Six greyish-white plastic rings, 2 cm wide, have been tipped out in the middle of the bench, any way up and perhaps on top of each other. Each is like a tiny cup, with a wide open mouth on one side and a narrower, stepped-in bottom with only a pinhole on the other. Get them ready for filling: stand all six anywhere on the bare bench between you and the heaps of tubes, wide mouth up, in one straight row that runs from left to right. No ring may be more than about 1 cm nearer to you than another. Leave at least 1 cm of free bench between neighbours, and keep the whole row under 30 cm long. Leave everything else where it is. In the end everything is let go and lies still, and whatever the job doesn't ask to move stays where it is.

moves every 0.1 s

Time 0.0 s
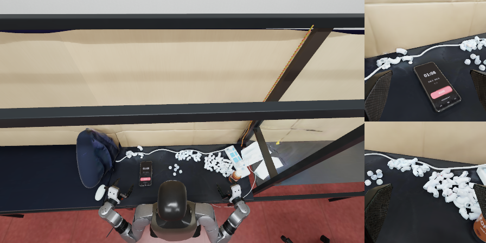C558 R564765314462527589593508537083e551767245 L428763313537523590593496463083e443773248

R492504503499491492460
R484507506497483484460
R473513511496477478468
R465517514496475477488
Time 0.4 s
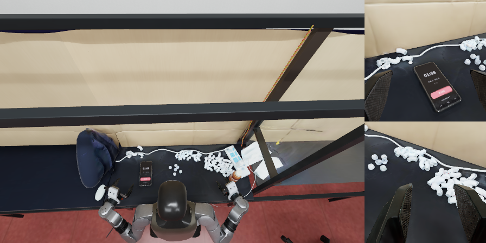C558 R558768317452537580584494553040e555765246 L428763313537523590593496463083e443773248

R458519516496474477500e519491508
R456520516496474476500e523489512
R455521516496474477500
R456521517496475478500
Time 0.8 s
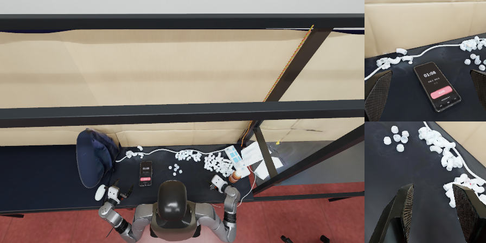C558 R544774322442555560559477577038e562762252 L428764313537523590593496463083e443773248

R457521517496475477500
R458523515495476477500
R459525514495476477500
R459526513495476477500
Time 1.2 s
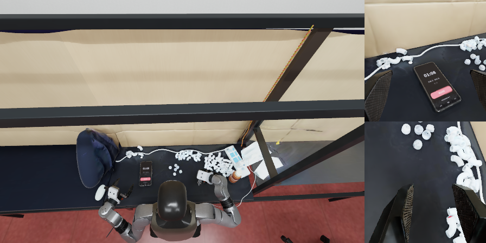C558 R528781328444572541524467591038e569758270 L428764313537523590593496463083e443773248

R461527513494477477500
R463529512493478476500
R465530512493478475500
R466531512493477474500
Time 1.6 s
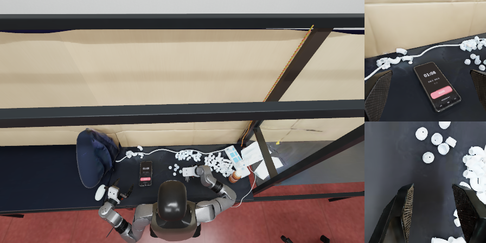C558 R513788333456587522488470595038e564755293 L428764313537523590593496463083e443773248

R466530513494477475500
R467529515495477474500
R471525516496477474500
R476521517497477474500
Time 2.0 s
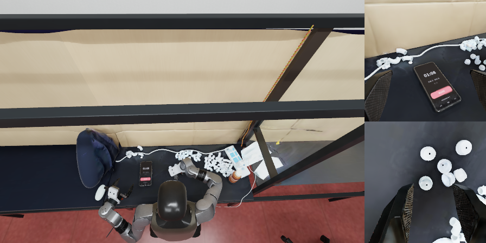C558 R500797337478597506453484587038e547752310 L428764313537523590593496463083e443773248

R485517516498480477500
R489514514499482480500e459481517
R496506511500489488500e477485510
R499500507500496495500
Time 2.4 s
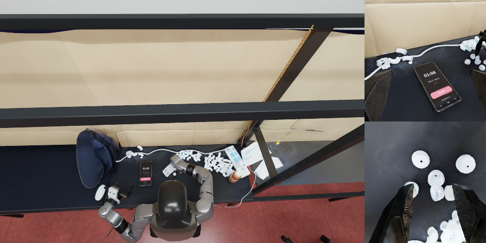C558 R496802340498600501435498576038e535748316 L428764313537523590593496463083e443773248

R500497505
R497494505
R497493505
R497493505
R497494504
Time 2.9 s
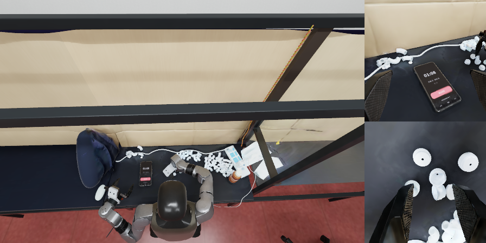C558 R497802341499600501435498576038e534747316 L428764313537523590593496463083e443773248

R497495503
R498497502
R499498501
hold
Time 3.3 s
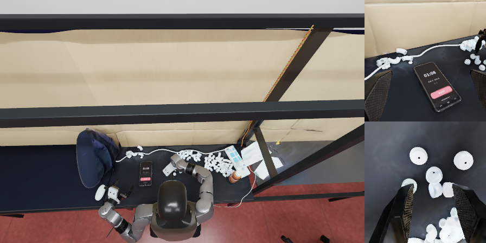C558 R496801341498600502435497576038e534747316 L428764313537523590593496463083e443773248

hold
R500506503
R500512506501500501500
R501517505
R501520502
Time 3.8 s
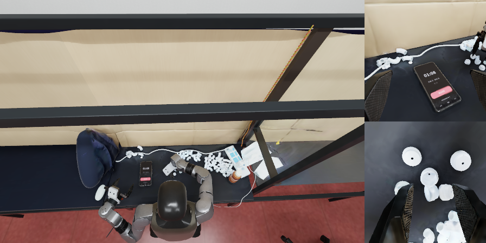C558 R495804343496600503435495576038e533748315 L428764313537523590593496463083e443773248

R500517499
R500513497
R502508498
R502505498
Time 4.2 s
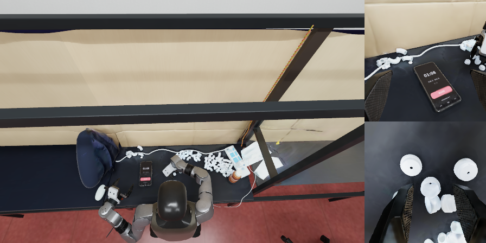C558 R495807342496600503435495576038e532750315 L428764313537523590593496463083e443773248

R502503499
R502503499
R502503499
R502503499
R501502499
hold
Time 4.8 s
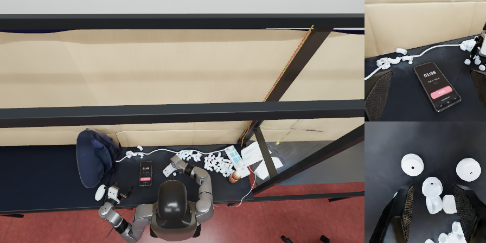C558 R495808342497600503435496576038e532750315 L428764313537523590593496463083e443773248

hold
hold
hold
R500500500499499500471
R500500500500499500471
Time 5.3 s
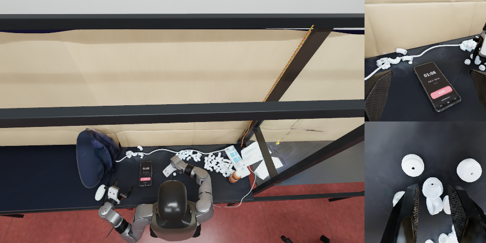C558 R495808342497600503435496576027e532750315 L428764313537523590593496463083e443773248

R500500500500500500483
R500500500500500500492
R501494500500500500492
R501487499500500500492
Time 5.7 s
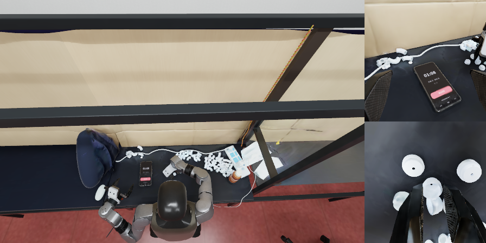C558 R495808342497600503434496575018e533750315 L428764313537523590593496463083e443773248

R498476494501489499490
R494468489502478498490
R486473476502470496490
R481482463502468495490e496482506
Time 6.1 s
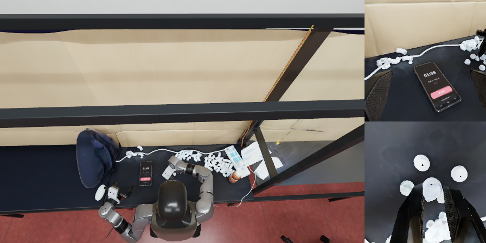C558 R494799339498600504421496561018e535746316 L428764313537523590593496463083e443773248

R480499462503468495490e490488504
R482511462502468495490
R488521472500475496490
R492519482501481497490
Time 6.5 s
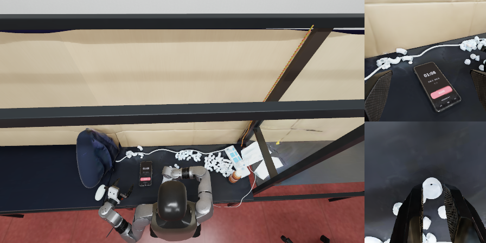C558 R487801326502600506404500527018e530743317 L428764313537523590593496463083e443773248

R497518494501490498490
R499518498501496499490
R499514499
R498510498
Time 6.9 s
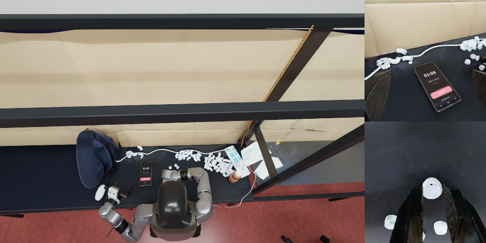C558 R486807324503600508402501519018e528746316 L428764313537523590593496463083e443773248

R498505498
R499502500e498497501
Re499496501
hold
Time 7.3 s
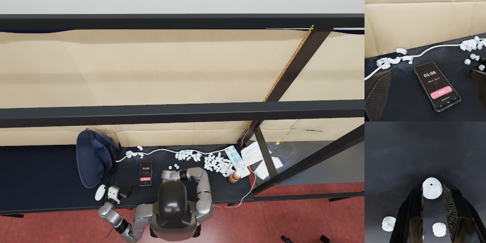C558 R486808324503600509402501519018e527746316 L428764313537523590593496463082e443773248

R500501498
hold
hold
R499500499499500500520
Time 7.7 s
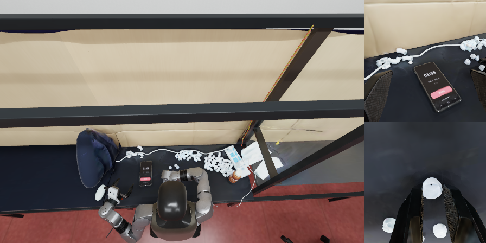C558 R486808324503600508402501519020e527746316 L428764313537523590593496463082e443773248

R499499499499500500520
R500499500500500500515
hold
R500493502503496501500
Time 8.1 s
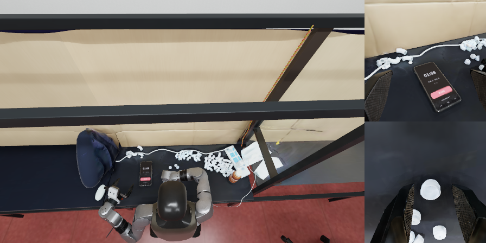C558 R486808323503600508402501519037e527746316 L428764313537523590593496463082e443773248

R501488503505492501500
R503479506511483503500
R505474508515477504500
R514473516517472504500
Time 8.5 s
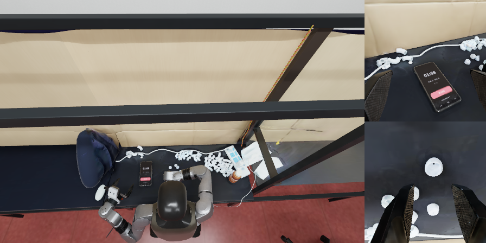C558 R488800326496598520400496500037e533740318 L428764313537523590593496463082e443773248

R519475522517470504500
R526486531518470504500
R527497533517469504500
R526510533518469503500
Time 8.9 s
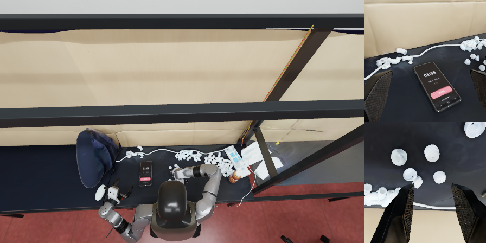C558 R496796337480591536406493466037e545732317 L428764313537523590593496463082e443773248

R523516532518470502500
R515520525517473501500
R510520519515477501500
R504520512510485500500
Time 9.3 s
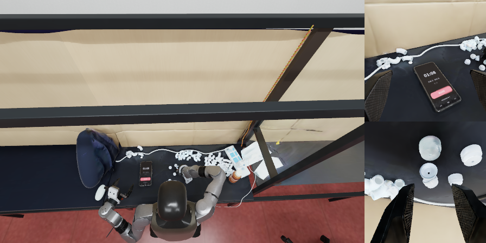C558 R500801344465584542420497440037e550734315 L428764313537523590593496463082e443773248

R502519510506494500500
R500516508
R500513506
R500509503
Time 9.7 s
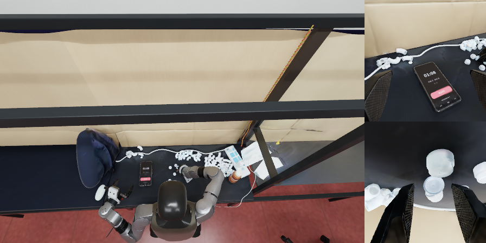C558 R499807347462582544423499436037e548738315 L428764313537523590593496463082e443773248

R499507500
R500504499
R501503500
R503502501
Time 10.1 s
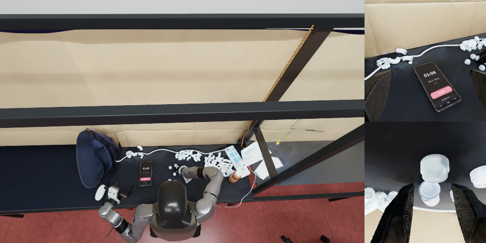C558 R498808346462581544423498436037e548739315 L428764313537523590593496463082e443773248

R503502501
R503502501
R503502501
R502502501
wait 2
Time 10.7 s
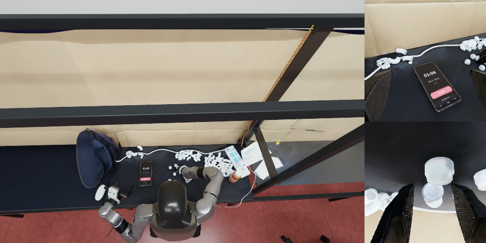C558 R499808347462581544423499436037e548739315 L428764313537523590593496463082e443773248

hold
hold
R500500499499499500472
R500500499499499499472
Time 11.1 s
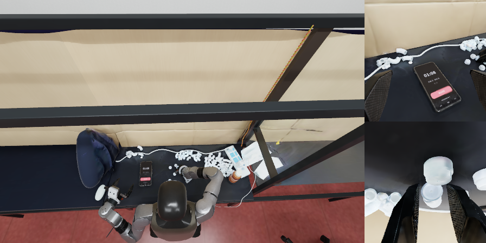C558 R498808346461581544424499435023e548739315 L428764313537523590593496463082e443773248

R501500499500500499483
R501500500500500499491
R502497499500501500491
R502494498499500500491
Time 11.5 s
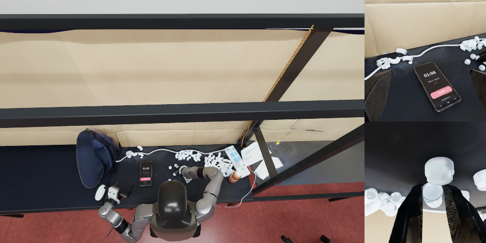C558 R499808346462582544424500435019e548738315 L428764313537523590593496463082e443773248

R502489496495504499490
R502485496492507499490
R501480492484514498490
R502477489479518497490
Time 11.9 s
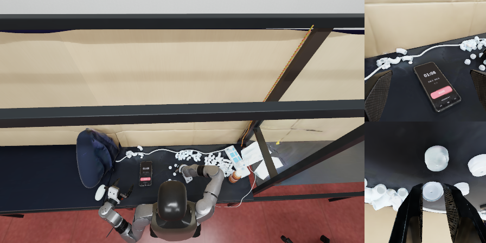C558 R500805345468586540419497441019e548735316 L428764313537523590593496463082e443773248

R500475483475521496490
R499475478473522496490
R494479472473522496490
R491484468473522496490
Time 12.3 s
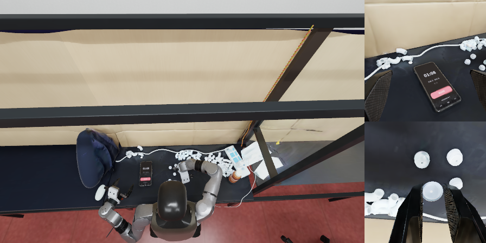C558 R502797339484597520407491465019e545728317 L428764313537523590593496463082e443773248

R488493466474522496490
R487499467474522497490
R487507472475523497490e486518503
R488512476475524496490e486524502
